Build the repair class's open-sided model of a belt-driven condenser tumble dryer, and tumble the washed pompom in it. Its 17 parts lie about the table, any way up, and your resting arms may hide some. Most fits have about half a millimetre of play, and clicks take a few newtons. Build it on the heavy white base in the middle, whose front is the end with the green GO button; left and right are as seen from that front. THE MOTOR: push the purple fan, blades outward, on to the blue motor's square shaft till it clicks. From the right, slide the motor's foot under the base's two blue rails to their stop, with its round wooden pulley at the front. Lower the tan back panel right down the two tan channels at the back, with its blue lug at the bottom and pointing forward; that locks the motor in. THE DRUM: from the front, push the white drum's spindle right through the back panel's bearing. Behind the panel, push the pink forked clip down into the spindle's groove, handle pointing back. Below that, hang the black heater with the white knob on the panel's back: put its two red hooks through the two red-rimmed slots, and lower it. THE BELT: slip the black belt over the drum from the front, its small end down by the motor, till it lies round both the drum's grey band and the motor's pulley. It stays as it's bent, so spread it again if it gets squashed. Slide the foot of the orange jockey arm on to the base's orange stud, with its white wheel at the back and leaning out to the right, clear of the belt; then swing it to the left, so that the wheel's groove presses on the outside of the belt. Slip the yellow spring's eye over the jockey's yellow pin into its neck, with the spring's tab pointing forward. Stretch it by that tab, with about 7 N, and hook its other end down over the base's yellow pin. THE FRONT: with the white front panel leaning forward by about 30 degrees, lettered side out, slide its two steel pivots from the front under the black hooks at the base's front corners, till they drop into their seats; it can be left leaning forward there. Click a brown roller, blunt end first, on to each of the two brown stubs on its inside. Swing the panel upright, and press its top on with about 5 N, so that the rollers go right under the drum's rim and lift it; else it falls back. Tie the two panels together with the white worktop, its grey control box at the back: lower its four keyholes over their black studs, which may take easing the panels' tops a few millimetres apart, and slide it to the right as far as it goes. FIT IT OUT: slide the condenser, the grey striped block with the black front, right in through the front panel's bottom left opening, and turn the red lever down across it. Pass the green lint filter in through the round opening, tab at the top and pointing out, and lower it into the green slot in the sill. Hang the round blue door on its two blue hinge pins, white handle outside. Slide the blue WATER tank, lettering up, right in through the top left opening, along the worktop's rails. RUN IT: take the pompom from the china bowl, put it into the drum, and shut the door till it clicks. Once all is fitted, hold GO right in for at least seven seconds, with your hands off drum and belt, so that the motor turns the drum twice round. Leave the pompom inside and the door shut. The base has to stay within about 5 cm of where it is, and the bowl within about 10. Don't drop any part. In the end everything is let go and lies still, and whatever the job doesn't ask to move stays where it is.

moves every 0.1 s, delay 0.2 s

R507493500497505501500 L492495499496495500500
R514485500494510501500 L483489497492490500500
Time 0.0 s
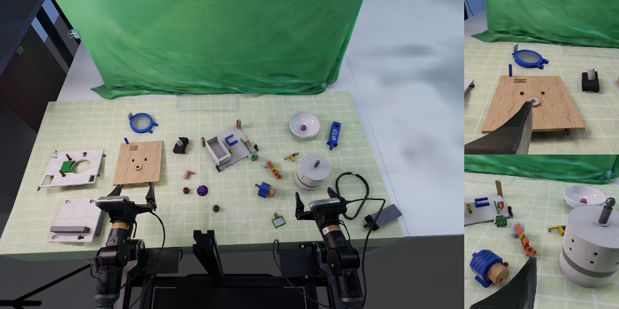C561 R563706327489534594599495514099 L422703329502525597600495499099

R519479499492513502500 L477485495489486500500
R520476499491514503500 L475483494488484500500
R520477498491515503500 L474484493488484499500
R522478498490516503500 L475485492488484498500
R522479497490516503500 L476485490488484497500
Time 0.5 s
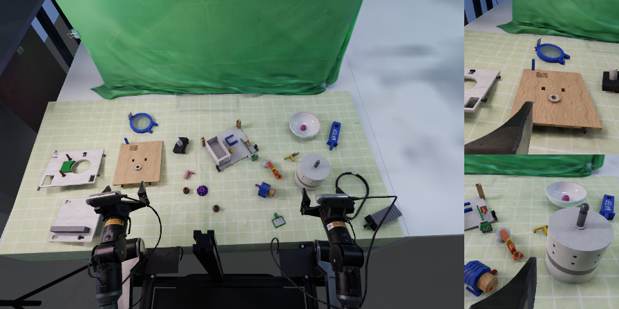C561 R570698326503542591600499497099 L414697327485537592598496518099

R521478496491515504500 L475485488488483497500
R521478495491515504500 L476485486488483496500
R522479495491516505500 L476485485488483495500
R523480494491517505500 L477485484488482495500
R523480493491517505500 L476484482488481495500
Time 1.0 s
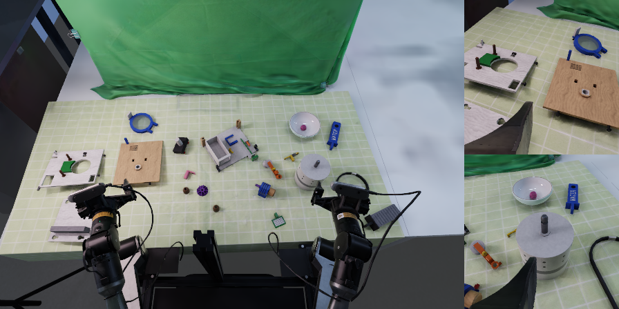C561 R578689324520553583597503475099 L404690322467552579592497540099

R523480491491517505500 L478484480488481494500
R522479491492517506500 L481485480489482493500
R521480490492517507500 L482485478489482493500
R522480490492518507500 L481485477490481493500
R515487493494513505500 L487490484493486495500
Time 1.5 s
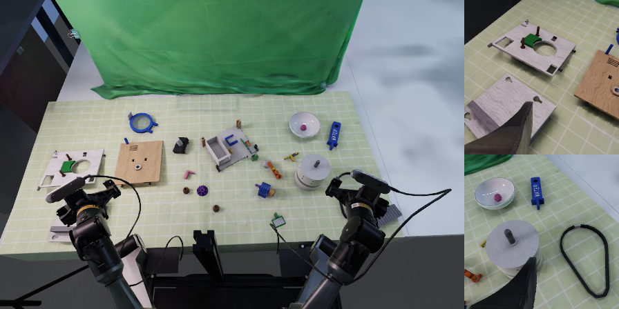C561 R588681321534563570588505452099 L396683315454565560578498562099

R509494496496508502500 L493496491496492497500
R504499498498504500500 L497499497498497498500
R503499500 L498499499
R503498501 L498499500
R503498501 L498499500
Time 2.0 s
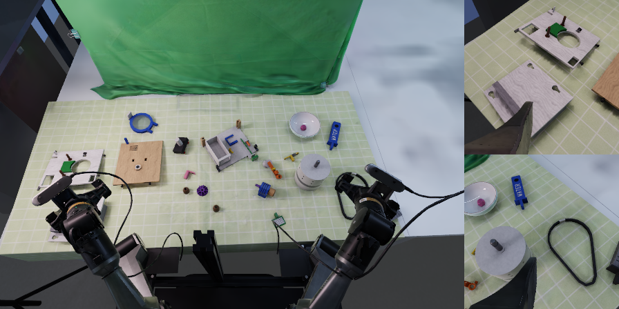C561 R591678318538568563582508443099 L393681311450571550570499571099

R502498501
R501498501
hold
hold
hold
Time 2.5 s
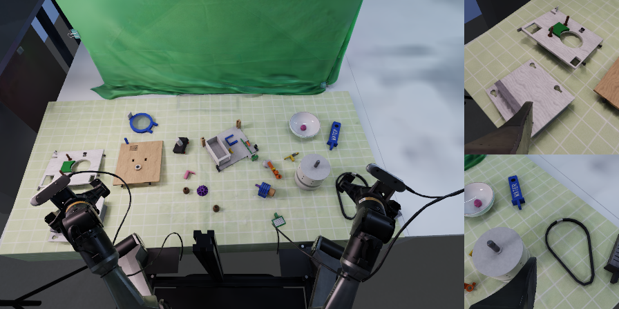C561 R592678318539568562581507442099 L393681310450571549569499572099

hold
hold
hold
hold
hold
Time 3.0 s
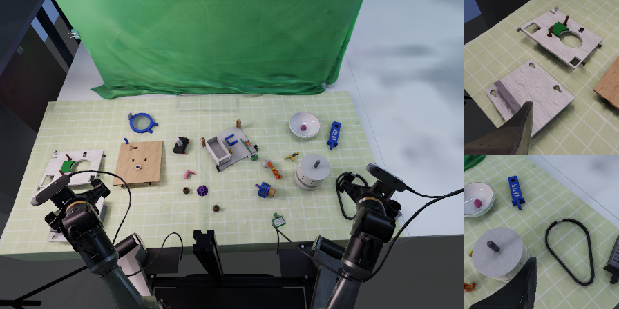C561 R592678318539568562581507442099 L393681311450571549570499572099

R490500507500493501500 L506499504500506500500
R481500513500487501500 L513498508499512500500
R475501516499482501500 L519498514499518499500
R472501515499481502500 L521498517499520499500
R471500513498481502500 L524498519499522499500
R471500512498481501500 L525498518499522499500
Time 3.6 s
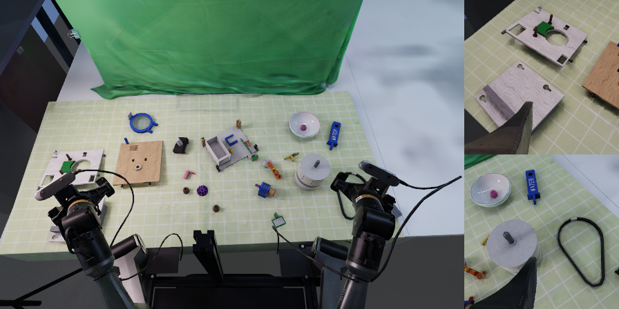C561 R586678322527569567589507456099 L397680314458572556580499560099

R470501509498481501500 L528498517499523499500
R469502507497481501500 L529498516499523499500
R471502505497481501500 L530498514499523498500
R471502503497482501500 L531498513500523498500
R471502501497481500500 L533498511500523498500
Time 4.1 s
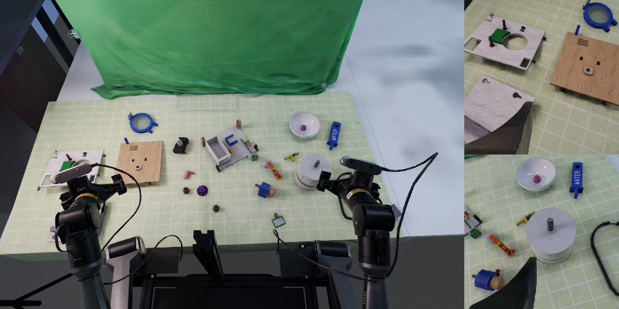C561 R573678327507571570598507482099 L408679321477573564594500533099

R468502499496480501500 L534498510500523499500
R468502497496480500500 L534497508500523499500
R467503496496480500500 L534497506500523499500
R470503495497481500500 L533497503500521499500
R476502494497485500500 L529498501500518499500
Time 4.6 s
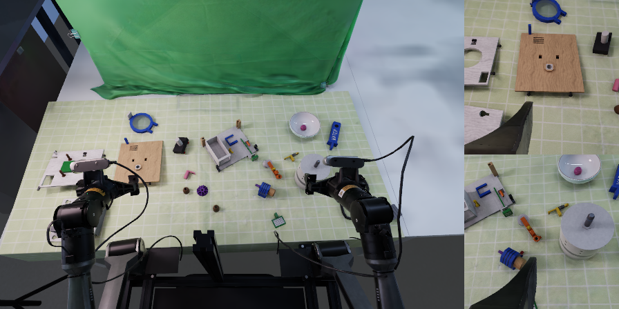C561 R561678327488573567599508510099 L420678325499574567600498503099

R480502494497487500500 L525498500500515499500
R486502495498491500500 L515498500500509499500
R488502495498492500500 L511498500500506500500
R489502495498493500500 L509499500500506500500
R489502495498493500500 L510499500500506500500
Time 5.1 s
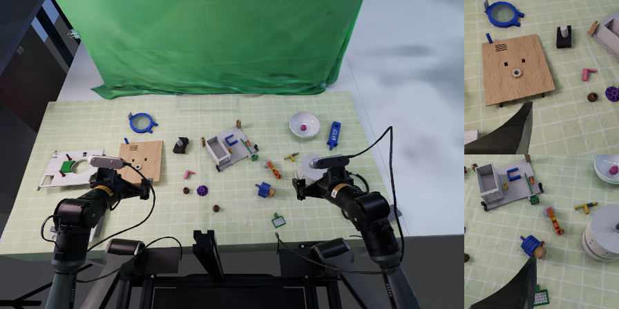C561 R554678326478575563597508525099 L430678325514574565598497482099

R490501494498493500500 L509499499500506500500
R491501494498494500500 L510499499500506499500
R491502495498493500500 L509499499501506499500
R491502495498494500500 L509499499501506500500
R494502496498496500500 L507499500500505500500
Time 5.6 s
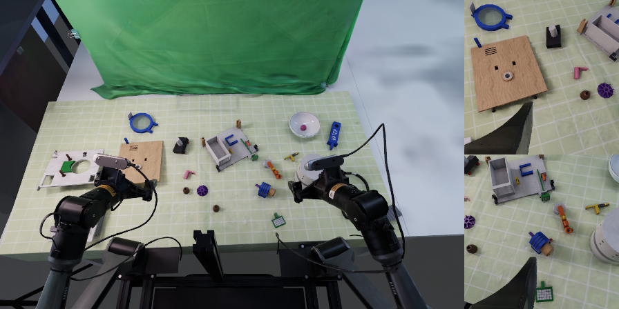C561 R550678325473575560594508533099 L433678325519575564597497475099

R497501497 L504499500
R499501497 L502499501
R499502497 L502499500
R500502498
R501502498
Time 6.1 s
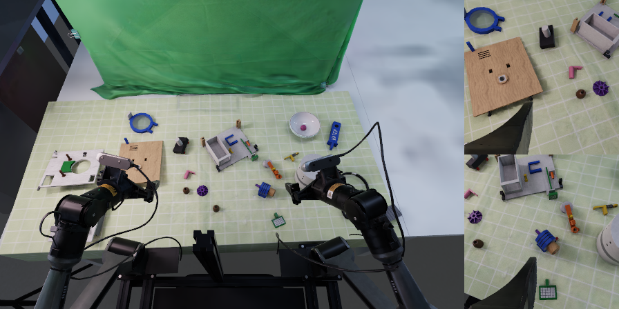C561 R548678324471576558593508536099 L434677325521575563596497471099

R500502498
hold
hold
hold
R496504502500497500495 L502502502499502501500
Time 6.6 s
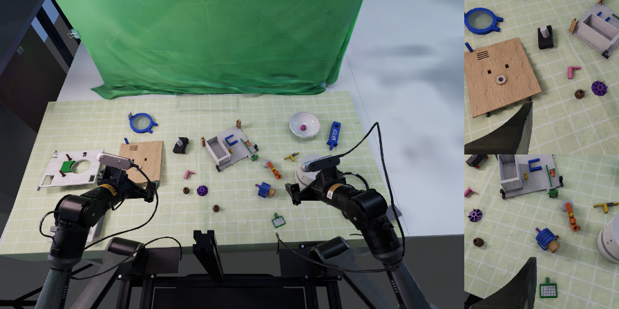C561 R549678324471576558593508536099 L435677324522575563595497470099

R494507504499494498495 L503504505498504503500
R487517508498488496485 L508509511496510507491
R481525512497484495487 L512512515494515510491
R478531515497481495482 L515515518494518511489
R478533516497479495487 L517515518494520512493
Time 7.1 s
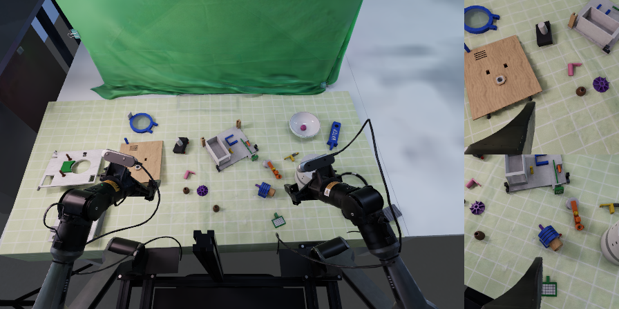C561 R545683325468579552589506546083 L436680327522579557593501463091

R479535515498479496484 L519516518495520511490
R479536515499479497489 L520517517495521511493
R486525510500486498495 L513511512498514507500
R489526510500486498500 L512511511498514507493
R489532511500485498500 L514513511498515508493
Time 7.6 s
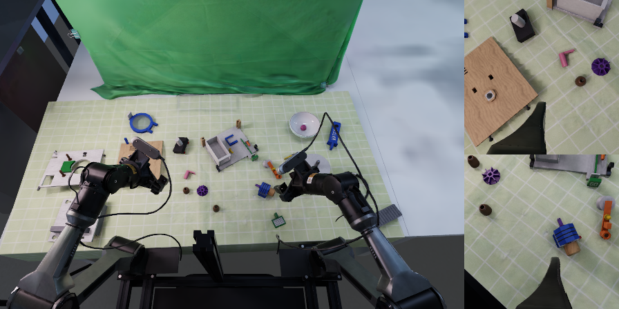C561 R537696330460584537572504569061 L443687333522588541579509439078

R491529509500487499500 L513511510499513506500
R493532508501487499500 L514513510498514507494
R494537509500487498500 L515516511497516508494
R496531508501489498500 L514512509499514507500
R498533506501489498500 L514514508499514507500
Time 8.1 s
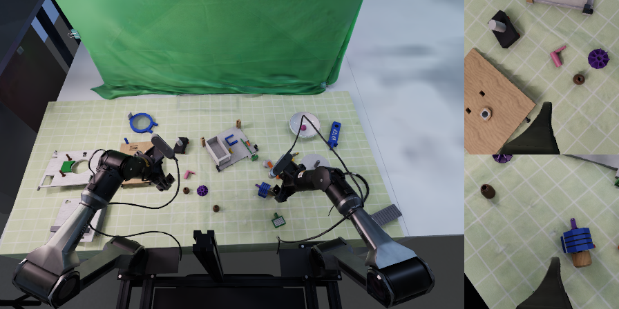C561 R533709334456586527557504582061 L448693337521593531565511425066

R500537505501489498500 L515516508498516507500
R502533504501491498500 L513514507498514506500
R502520502501495498500 L516518506498516507500
R502508501 L519521505497518508500
R501503500 L521525505497521509500
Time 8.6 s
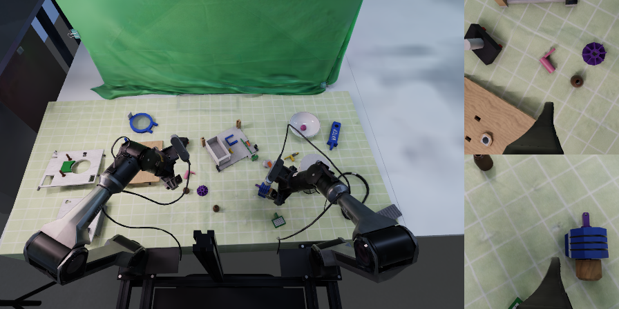C561 R532722336455587520544502590061 L453700339518596521548511413065

R501503499 L521527505497522509500
R501503499 L521528503497523509500
R501503499 L521528502496523509500
R501502499 L520527500496522508500
L517524499497519507500
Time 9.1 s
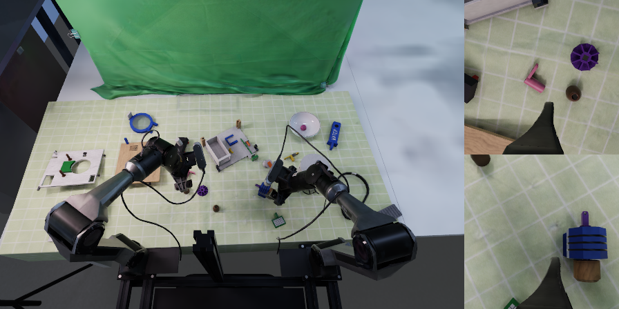C561 R532722336455587521545502590061 L462712340510599509519507402065

L514520498498516505500
L509512500500510503500
L507509500500509503500
L507508499500508503500
L507509499500508503500
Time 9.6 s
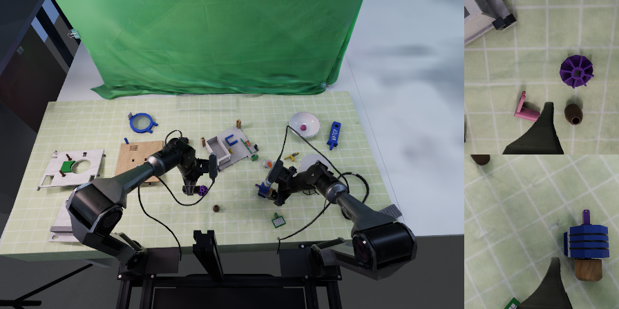C561 R532722336455587521545502589061 L467720340504600502500502400065

L506509498500508502500
L505508499500507502500
L505507499500507502500
L505507499500507502500
L504505499501506501500
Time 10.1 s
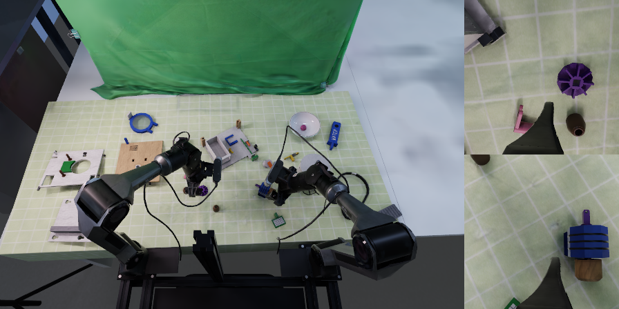C561 R532722336455587521545502589061 L469724339501600499491499400065

L503503500501504501500
L502501500501503501500
hold
hold
hold
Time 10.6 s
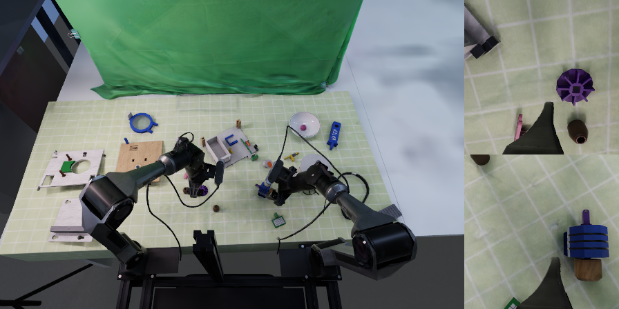C561 R532722336455587521545502589061 L470726339500600498488498401065

hold
hold
hold
hold
hold
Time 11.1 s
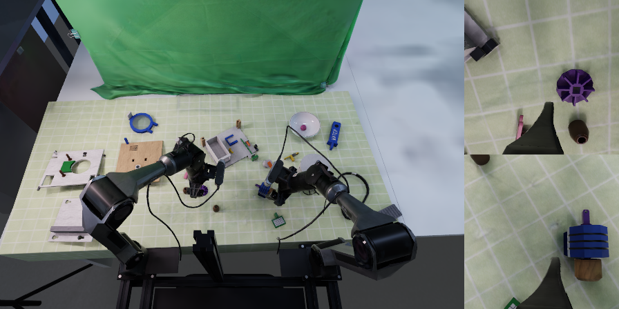C561 R532722336455587521545502589061 L470726339500600499486499401065

R496506502
R492512505501500501500
R493511504
R492511504
R492510504
R492511504
R493508503
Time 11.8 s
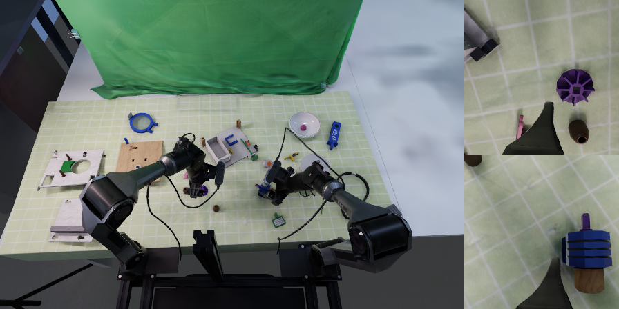C561 R531727338455586522546502589061 L470726339500600499486499401065

R494507501
R494507501
R494508501
R494508501
R495507500
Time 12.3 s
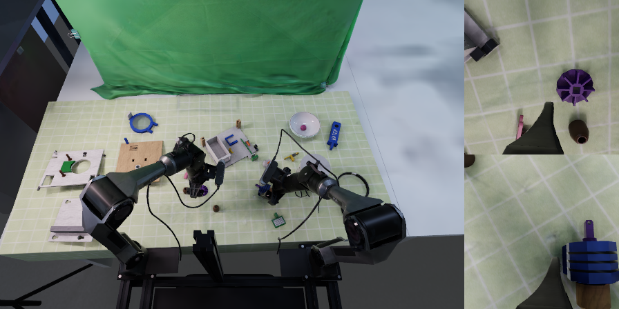C561 R529730339455586522546501589061 L470726339500600499486499401065

R496504499
R497502499
R498501498
R498501498
R498500498
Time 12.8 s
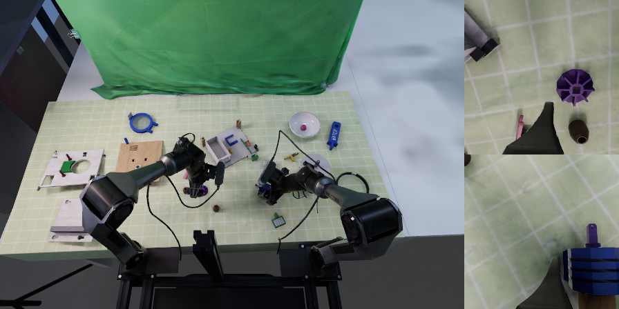C561 R528732339455586522546501589061 L470726339500600499486499401065

R498500499
hold
hold
hold
hold
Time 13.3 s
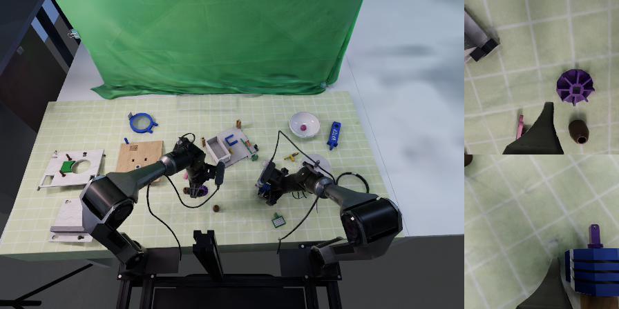C561 R527732339455586522545501589061 L470726339500600499486499401065

hold
R500500500501500500467
R500500500501500500467
R500500500501500500481
R501500500500500500490
R501500500500500500490
R500500499500500500490
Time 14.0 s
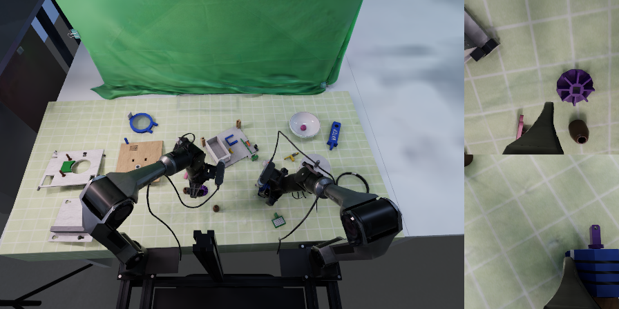C561 R527732339455586522545501589040 L470726339500600499486499401065

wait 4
L501508501
L501516501501501500500
L501515501
L500517501
L500517501
L500517501500500502500
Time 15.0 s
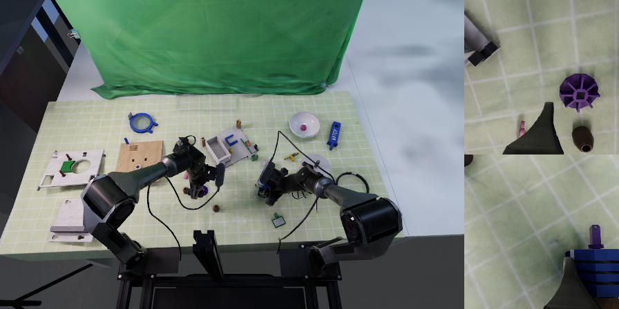C561 R527732339455586522545501589040 L471729339501600501485501401065

L500514500
L500513500
L499512500
L499513499
L499513499
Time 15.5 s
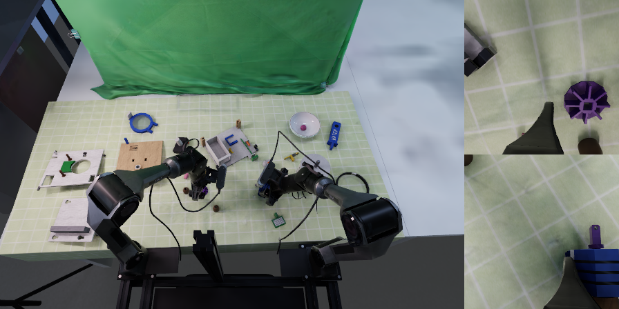C561 R527732339455586522545501589040 L471733340500600501484501401065

L499511499
L498508499
L498506499
L498505499
L499504499
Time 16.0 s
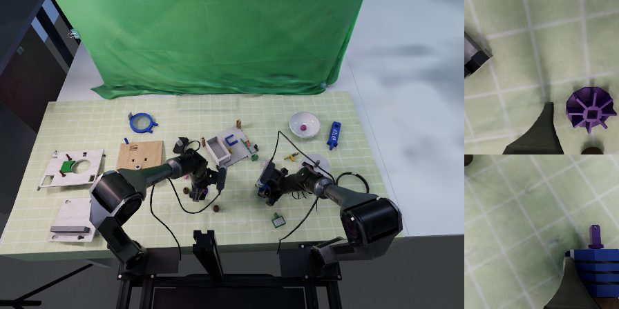C561 R527732339455586522545501589040 L471736340500600502484501401065

L498504499
L499503499
L499502499
hold
hold
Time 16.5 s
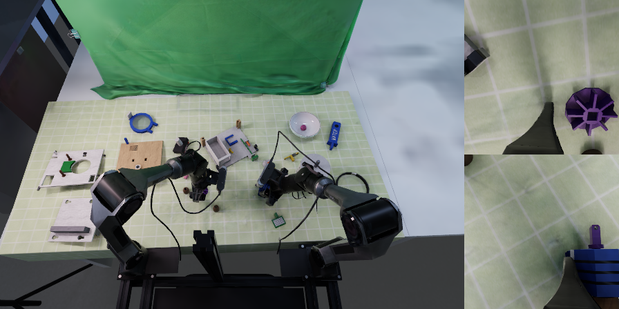C561 R527732339455586522545501589040 L471737339499600501485501401065

hold
hold
L500500500500500500465
L500500500500501500465
L500500500500500500480
L500500500500500500491
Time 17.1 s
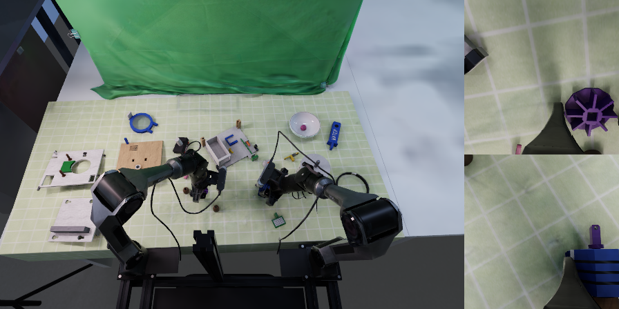C561 R527732339455586522545501589040 L471737339499600501485500401040

L500500500500500500492
L500500500500500500492
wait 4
R501497500 L500497500
R501493500 L500493500
R500485501 L500485500501501500490
R498478501 L501477501
R494469503503498502490 L502468499501501497490
R490464506505496503490 L504464497501500494490
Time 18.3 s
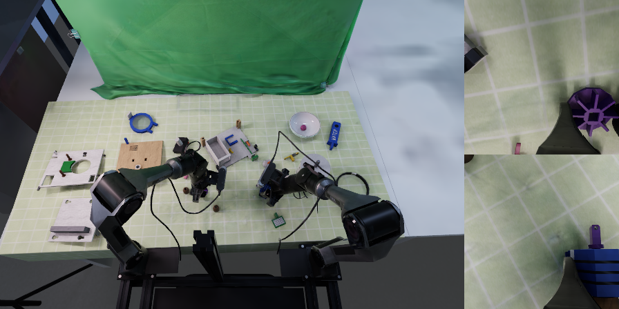C561 R528730338456587521546501589040 L470735339499600501485501401040

R483456508510492505490 L506458493500500487490
R476450508513488506490 L509453489499500481490
R472446506516486507490 L511451487499501477490
R471445503517485507490 L511452485500501476490
R472445500518484507490 L510455484501502477490
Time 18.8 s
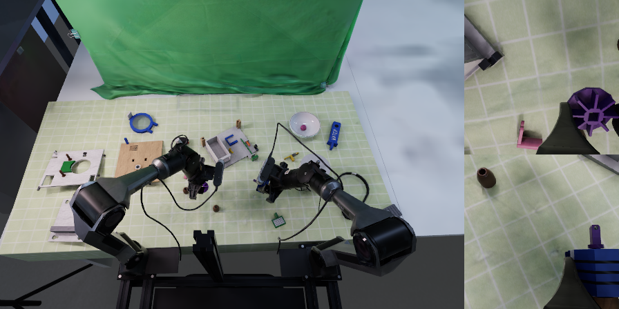C561 R523716339449582526537494593040 L473719337516599502485505401040

R472445498519484507490 L510456484502502477490
R473444495519484507490 L511455485504503477490
R473443493519484508490 L511455485505503477490
R474442491518485509490 L511454486507503478490
R475442488518485509490 L510454486508503478490
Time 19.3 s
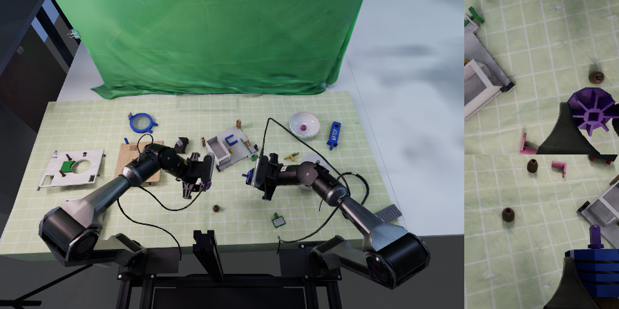C561 R513698336437572530516474595040 L477701332546588506485515402040

R476442485518485510490 L509454486509503478490
R478441483519485510490 L509454486510503479490
R480441481519485510490 L508454487511503479490
R481440479519485510490 L508454488513503479490
R487456485513490508490 L507454489514502479490
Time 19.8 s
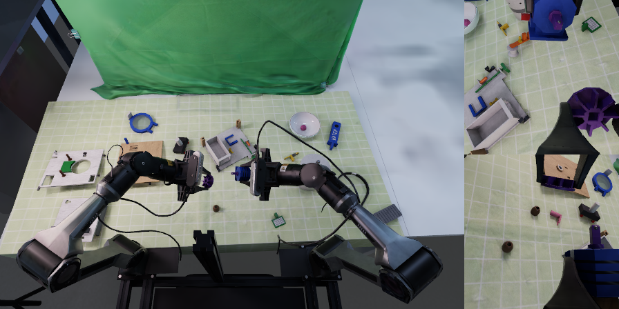C561 R504680330424558530500454589040 L481684326569571514488531406040

R493471492508494506490 L506453489515501480490
R496481497504498504490 L505455490514500481490
R497484499503499503490 L504460492513499483490
R498485500503500503490 L503467494511499486490
R498485501503500503490 L507475498508499489490
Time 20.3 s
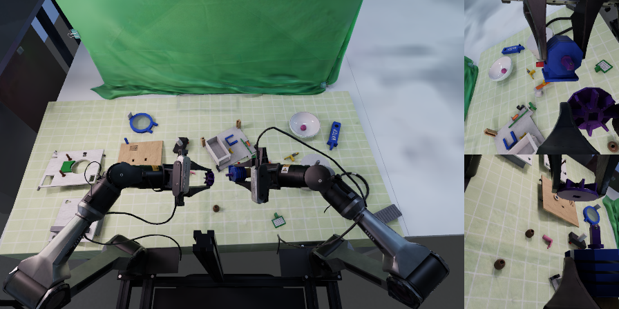C561 R501672326419551528495446584040 L483668321585548523495550413040

R499487501502500503490 L510482500506499491490
R499492501 L511487501505499493490
R499496500 L510492501503499495490
L509495502502500496490
L509496502
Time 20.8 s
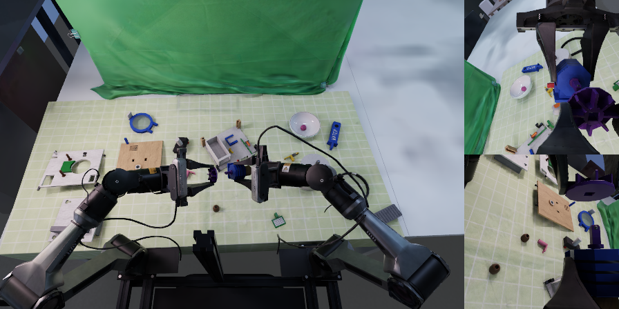C561 R501669326418549529496444583040 L486663321589537527501557418040

L509497502
L509499503
L507499503
L505497502
L503496501
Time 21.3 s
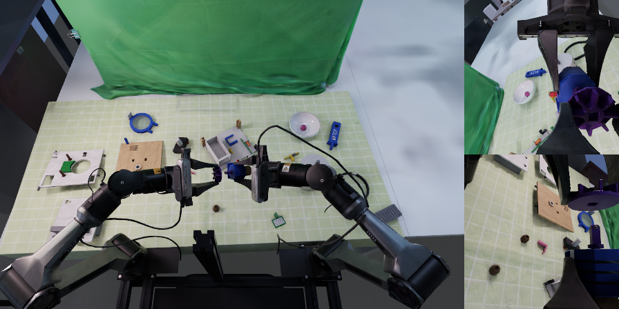C561 R501668326417548529496444583040 L489663322589536527502559419040

L502496501
L502496501
L502496501
L501496501
L501497501
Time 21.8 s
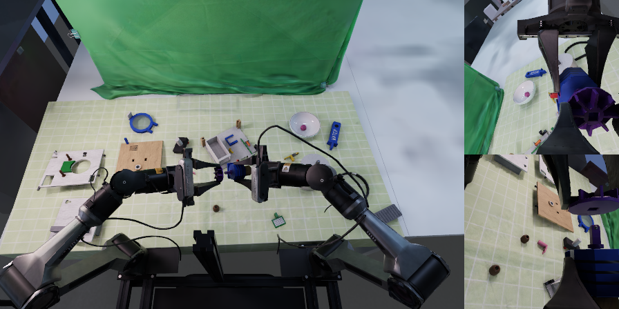C561 R501668326417548529496444583040 L490663322589535527502558419040

L500497500
L500498500
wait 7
L501502502
L502505502499499500490
L503505502
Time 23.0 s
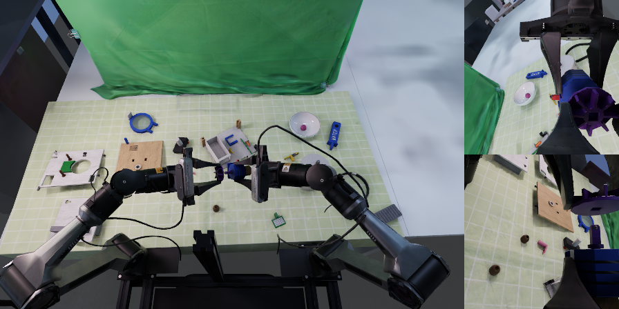C561 R501668326417548529496444583040 L490663322590534528503558419040

L504506502
L503506501
L502506500
L501505500
L500505500
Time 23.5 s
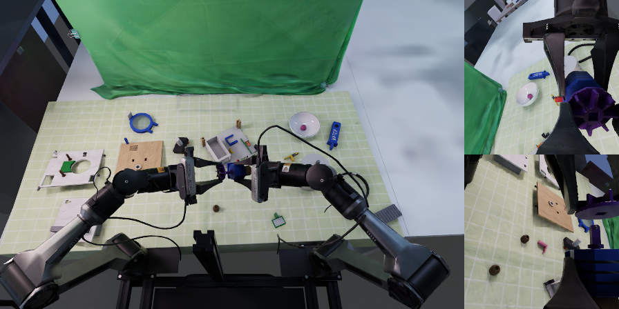C561 R501668326417548529496444583040 L491662323590533529504559419040

L500505500
L500505499
L500505499
L500504499
L500503500
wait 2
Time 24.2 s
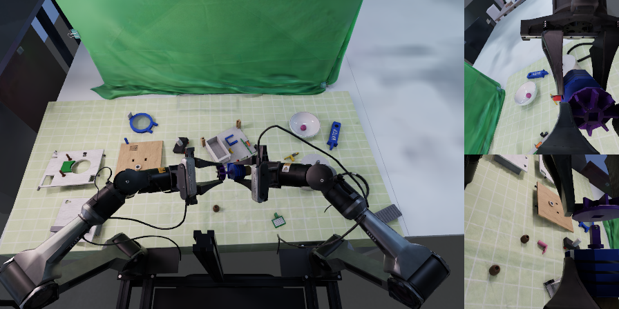C561 R501668326417548529496444583040 L491664323590534528504558419040

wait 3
L501501500
L502502500
L503503501
L505502502
L506501502
L506501502
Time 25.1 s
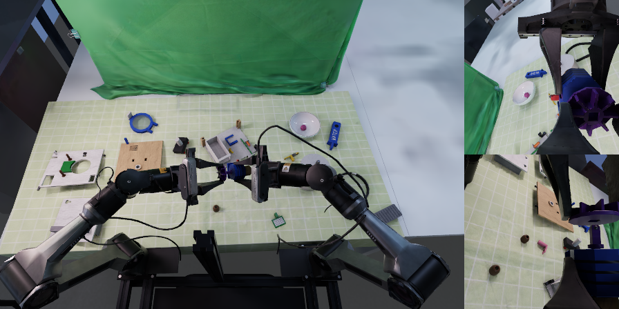C561 R501668326417548529496444583040 L492665323590535528503557418040

L504500501
L502499501
hold
hold
hold
